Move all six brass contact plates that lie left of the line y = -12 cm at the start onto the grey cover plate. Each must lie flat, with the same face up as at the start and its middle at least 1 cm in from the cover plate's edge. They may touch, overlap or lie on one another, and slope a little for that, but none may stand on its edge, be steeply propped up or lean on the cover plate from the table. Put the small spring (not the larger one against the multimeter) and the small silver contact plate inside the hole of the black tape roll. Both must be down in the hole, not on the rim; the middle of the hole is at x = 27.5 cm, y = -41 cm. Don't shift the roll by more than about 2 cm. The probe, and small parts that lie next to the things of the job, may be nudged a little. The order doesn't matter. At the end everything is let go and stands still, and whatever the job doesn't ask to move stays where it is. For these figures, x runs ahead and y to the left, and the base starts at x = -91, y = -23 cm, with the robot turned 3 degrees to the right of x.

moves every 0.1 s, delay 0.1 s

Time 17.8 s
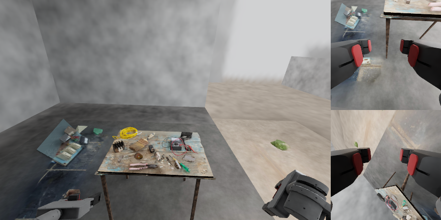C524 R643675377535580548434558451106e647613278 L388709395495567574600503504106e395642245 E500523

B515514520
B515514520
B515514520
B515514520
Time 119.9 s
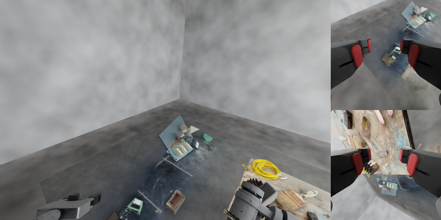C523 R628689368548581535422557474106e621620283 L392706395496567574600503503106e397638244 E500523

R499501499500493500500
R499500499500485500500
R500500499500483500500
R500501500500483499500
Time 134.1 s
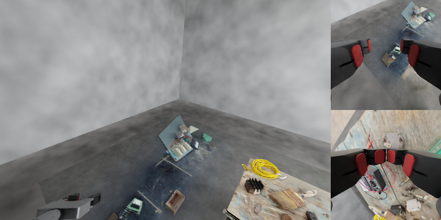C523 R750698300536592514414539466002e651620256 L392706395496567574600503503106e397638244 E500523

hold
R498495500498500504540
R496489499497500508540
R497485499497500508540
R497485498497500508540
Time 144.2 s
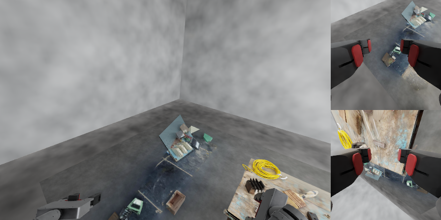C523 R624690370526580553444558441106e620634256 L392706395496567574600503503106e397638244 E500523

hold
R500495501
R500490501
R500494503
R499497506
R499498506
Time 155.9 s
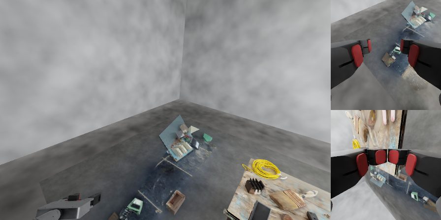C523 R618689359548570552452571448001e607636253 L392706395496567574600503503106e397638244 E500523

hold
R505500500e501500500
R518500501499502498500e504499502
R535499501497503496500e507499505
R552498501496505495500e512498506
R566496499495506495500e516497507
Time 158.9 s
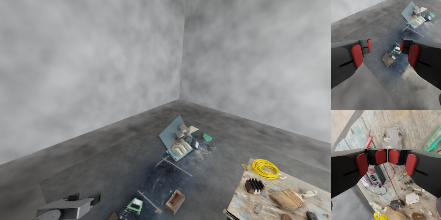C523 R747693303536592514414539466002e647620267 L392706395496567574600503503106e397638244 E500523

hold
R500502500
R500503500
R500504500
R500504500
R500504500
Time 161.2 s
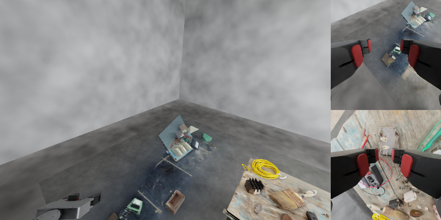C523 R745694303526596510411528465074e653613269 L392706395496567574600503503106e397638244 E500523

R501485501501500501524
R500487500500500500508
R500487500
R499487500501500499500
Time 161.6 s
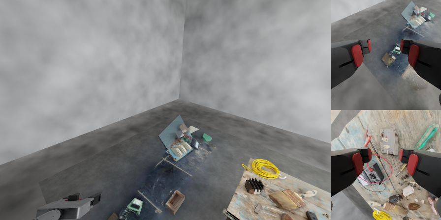C523 R744688303523597509410525465106e657608271 L392706395496567574600503503106e397638244 E500523

R496487498501500498500
R496487498501500497500
R495488498
R494488497500500498500
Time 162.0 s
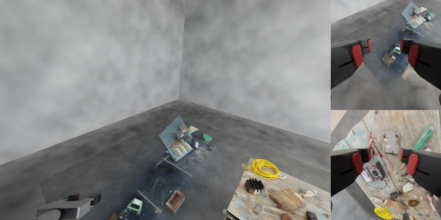C523 R744683302526596511411529466106e656610272 L392706395496567574600503503106e397638244 E500523

R493489497501500496500
R492490497502500496500
R492490497501500497500
R493490497501499497500
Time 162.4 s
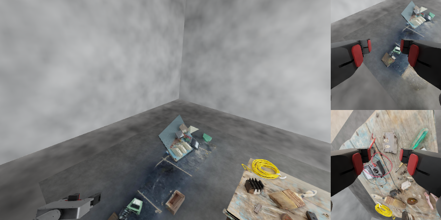C523 R740677301532594513412534467106e652614271 L392706395496567574600503503106e397638244 E500523

R496495498
hold
hold
hold
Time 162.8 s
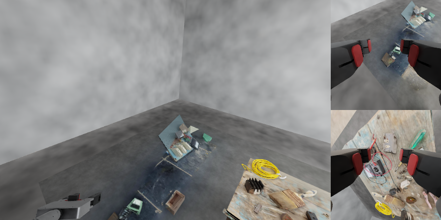C523 R740675300533593514413536466106e650615271 L392706395496567574600503503106e397638244 E500523

R505500502500500498500
R511501505501500497500
R513501505502500496500
R513501505502500496500
R513502505501500496500
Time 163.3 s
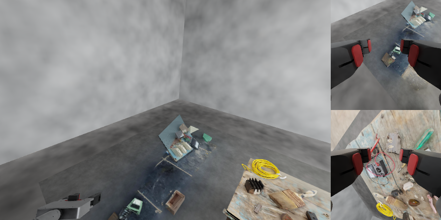C523 R744676302537591515415540466106e649617270 L392706395496567574600503503106e397638244 E500523

R513501505501500496500
R512501505502500496500
R513502505502500496500
R513502505501500496500
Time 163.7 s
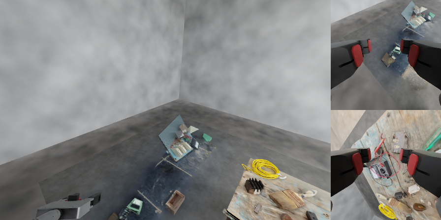C523 R750677305544588518418547467106e647619268 L392706395496567574600503503106e397638244 E500523

R513501505501500496500
R512502504502500496500
R511501504502500496500
R509505504
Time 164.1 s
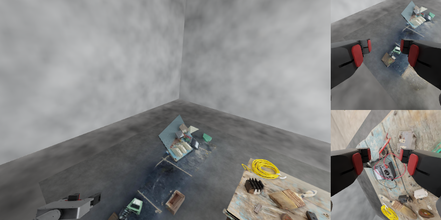C523 R754678306548586519421552468106e646620267 L392706395496567574600503503106e397638244 E500523

R510507504
R511508504
R511508504
R507504502
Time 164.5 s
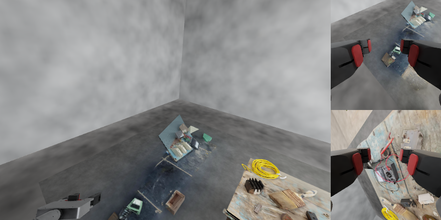C523 R759681308549585520421553468106e646621267 L392706395496567574600503503106e397638244 E500523

R503507501
R501512500
R501509500
R496505499
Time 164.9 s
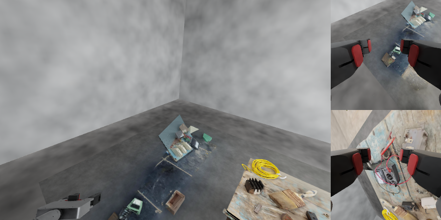C523 R760684308550585520421553469106e646621266 L392706395496567574600503503106e397638244 E500523

R493503497
R489502496
R487501495
R488501495
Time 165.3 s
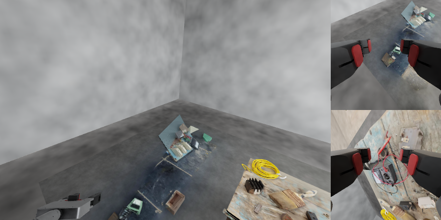C523 R757685307549585520421553469106e644623265 L392706395496567574600503503106e397638244 E500523

R492495496
R494489498
R494487498
R497492499
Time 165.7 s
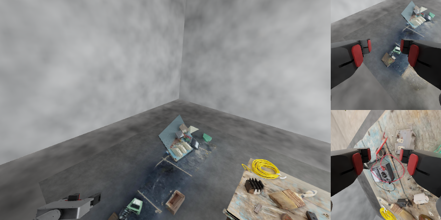C523 R753683306549585520421553469106e642624265 L392706395496567574600503503106e397638244 E500523

R496494498
R493491497
R491489496
R491489496
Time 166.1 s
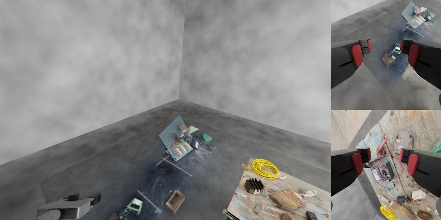C523 R751679305549585520421553469106e642624265 L392706395496567574600503503106e397638244 E500523

R492490497
R492490497
R491489497
R494492498
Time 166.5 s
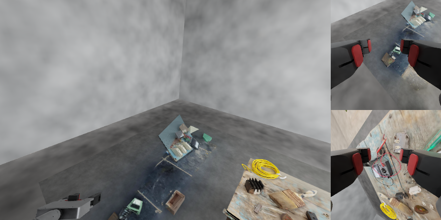C523 R747674303549585520421553469106e641624266 L392706395496567574600503503106e397638244 E500523

R494493497
R492491497
R494492498
R497496499
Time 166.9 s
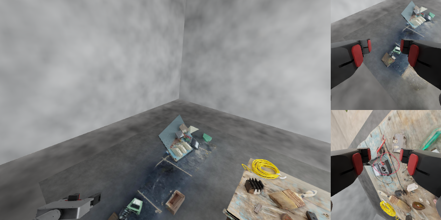C523 R744671302549585520421553469106e641624266 L392706395496567574600503503106e397638244 E500523

hold
hold
hold
R503505502501500500500
R505510504502499500500
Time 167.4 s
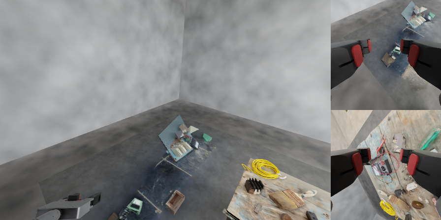C523 R744670302549585520421553469106e641624266 L392706395496567574600503503106e397638244 E500523

R506511506503498500500
R506511506503498500500
R506511505503498500500
R505512505503498501500
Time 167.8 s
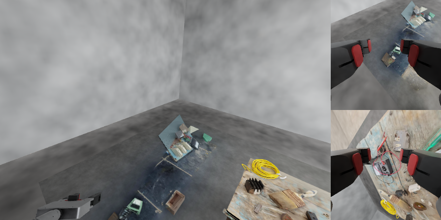C523 R747675305549584525422555470106e640626264 L392706395496567574600503503106e397638244 E500523

R505511506503498500500
R504509505
R505508505503499500500
R505510505503498500500
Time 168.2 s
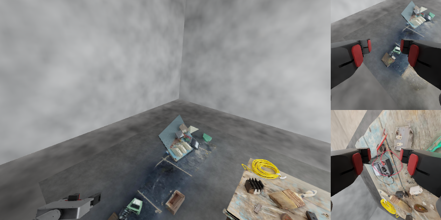C523 R749679306548583529423556470106e640627262 L392706395496567574600503503106e397638244 E500523

R506511505503498500500
R506511506503498500500
R505512506503498500500
R506511505503498500500
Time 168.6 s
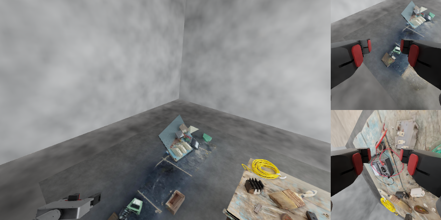C523 R751684309547581534423557470106e639628260 L392706395496567574600503503106e397638244 E500523

R504507503
R501505501
R500506500
R499505500e500503490
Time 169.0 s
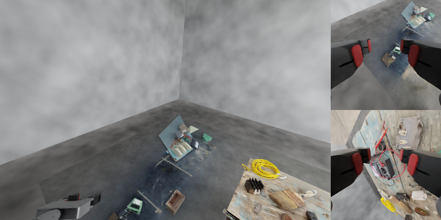C523 R753687310547581537424558470106e639628258 L392706395496567574600503503106e397638244 E500523

R496505499e499504488
R495504496
R496502494
R497501494
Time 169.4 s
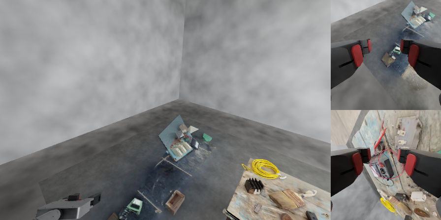C523 R752688309547580537424558470106e638630255 L392706395496567574600503503106e397638244 E500523

R498501494
R499498496
R500495499e505499493
R500493500e506498493
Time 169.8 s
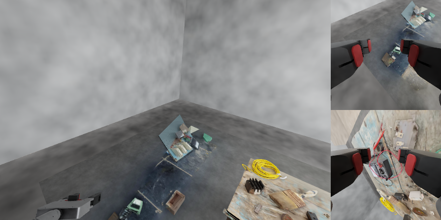C523 R751688307547580537424558470106e638630254 L392706395496567574600503503106e397638244 E500523

R500491500
R497489501
R495487502
R494487503
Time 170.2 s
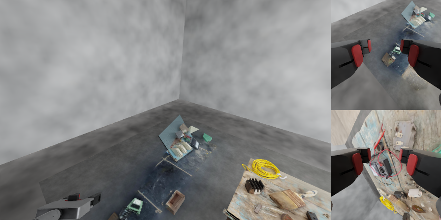C523 R749684307546581536424557470106e640629253 L392706395496567574600503503106e397638244 E500523

R494488503
R495488503
R495487503
R495488503
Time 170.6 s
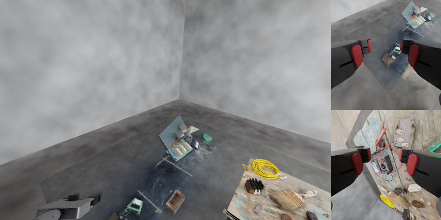C523 R747680309546581536424557470106e640629255 L392706395496567574600503503106e397638244 E500523

R495488503
R494488503
R494487503
R494487503
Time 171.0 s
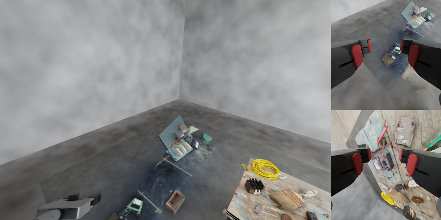C523 R745675310546581536424557470106e641628256 L392706395496567574600503503106e397638244 E500523

R495488503
R495488503
R495488502
R497493501
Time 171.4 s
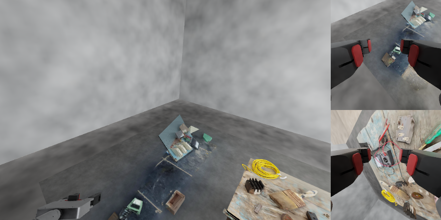C523 R742669311546581536424557470106e642627258 L392706395496567574600503503106e397638244 E500523

hold
hold
hold
R500499503e501499500
R499496511501499500500e501498501
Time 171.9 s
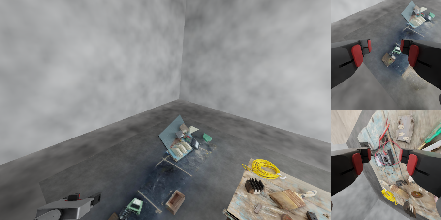C523 R742668312546581536424557470106e642626259 L392706395496567574600503503106e397638244 E500523

R497490522502497499500e502497503
R495485534502496498500e502497505
R492482544503496497500e502496506
R487479553504495497500e502495507
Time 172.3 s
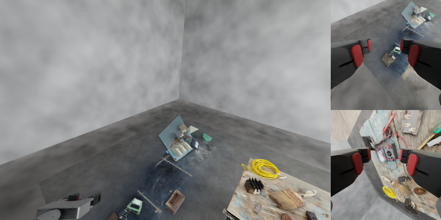C523 R741663322546579540426560468106e644625260 L392706395496567574600503503106e397638244 E500523

R482477560504493497500e504493509
R475477566504492497500e504492511
R468477569504492497500e504491512
R461477571504492497500e504490513
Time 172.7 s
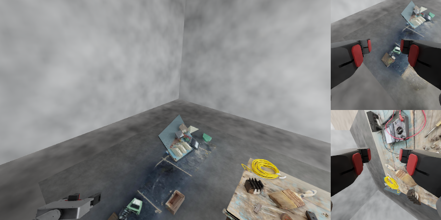C523 R730652353545573551433566465106e645621265 L392706395496567574600503503106e397638244 E500523

R453480572503491498500e504489514
R446484570503490499500e504488515
R440488567503490499500e502488515
R435494562502491499500e501488515
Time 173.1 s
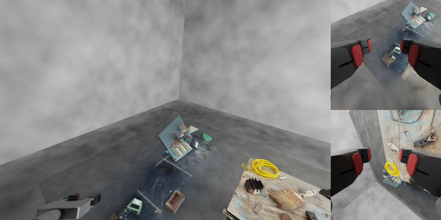C523 R710645380540570559439569460106e646617270 L392706395496567574600503503106e397638244 E500523

R432500556501491500500e501487515
R430506549500491500500e500487516
R431511542499492500500e499487515
R433517534499493501500e499487515
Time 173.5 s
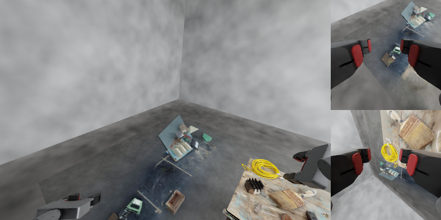C523 R677647405531569565446569452106e646612277 L392706395496567574600503503106e397638244 E500523

R437522526498494501500e498489513
R442527519497495500500e497489514
R448529513497496500500e497489513
R454531508496496500500e497490512
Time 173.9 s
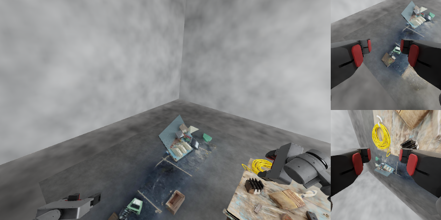C523 R654657413526572565449567446106e645608283 L392706395496567574600503503106e397638244 E500523

R462532503496497500500e496491511
R468531499497499500500e497492509
R475529497497499500500e497493508
R481527496496499500500e497494507
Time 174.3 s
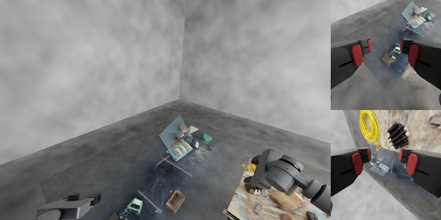C523 R638670414523575562451564441106e644604287 L392706395496567574600503503106e397638244 E500523

R486523495497500500500e496495507
R489518496498500499500e498496505
R493513497e498497504
R497507498e499499501
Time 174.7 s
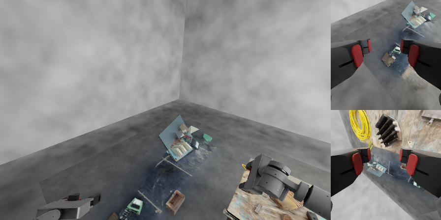C523 R632679412524577559451562438106e643602289 L392706395496567574600503503106e397638244 E500523

R499502499e500499501
hold
hold
hold
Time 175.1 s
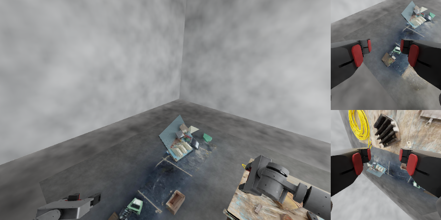C523 R632680412524577559451562438106e643602289 L392706395496567574600503503106e397638244 E500523

hold
R502506500
R504512499
R504513499
R505513499
R504513499
